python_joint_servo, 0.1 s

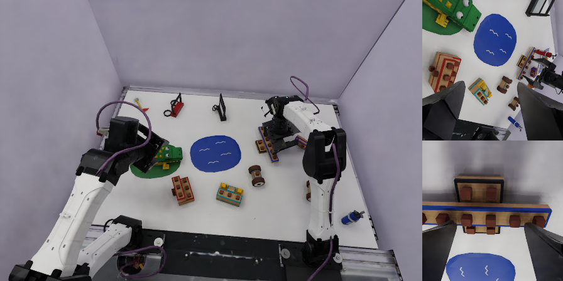R joints 15 133 113 -70 14 87, 438 -197 55, 7 -23 -97, -96 -27 0, 90. L joints -11 51 58 -52 0 -68, 241 231 244, 69 -12 -72, 58 -49 65, 73. Camera -135 50 882, 56 2 -83, 7 -100 3
right.servo_j([0.253, 2.315, 1.965, -1.215, 0.247, 1.522])
right.gripper.move(0.090)
left.servo_j([-0.200, 0.889, 1.011, -0.912, -0.008, -1.182])
left.gripper.move(0.073)

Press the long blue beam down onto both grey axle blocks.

right.servo_j([0.252, 2.319, 1.944, -1.187, 0.255, 1.523])
right.gripper.move(0.091)
left.gripper.move(0.074)
